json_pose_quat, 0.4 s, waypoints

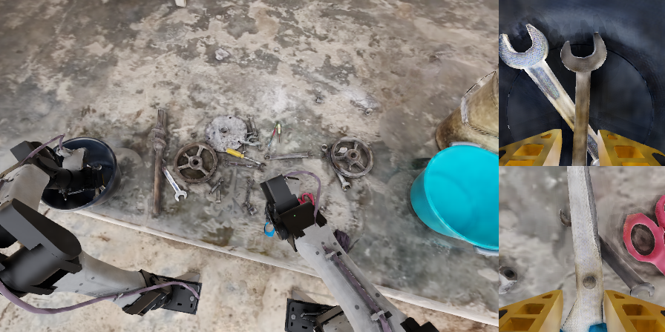R 275 -72 67, 28 1 -96, 1 -100 -1, 27. L 278 535 34, 21 8 -97, 38 -93 1, 23. Camera 147 1 753, 34 6 -94, 16 -99 0
{"right": {"position": [0.275, -0.072, 0.067], "rotation": [0.006, -0.990, -0.006, -0.141], "gripper": 0.027}, "left": {"position": [0.278, 0.535, 0.034], "rotation": [0.018, -0.975, -0.192, -0.113], "gripper": 0.023}}

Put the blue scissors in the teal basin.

{"right": {"position": [0.298, -0.187, 0.160], "rotation": [-0.003, -0.987, 0.038, -0.158], "gripper": 0.000}, "left": {"position": [0.280, 0.518, 0.150], "rotation": [0.019, -0.976, -0.187, -0.114], "gripper": 0.024}}
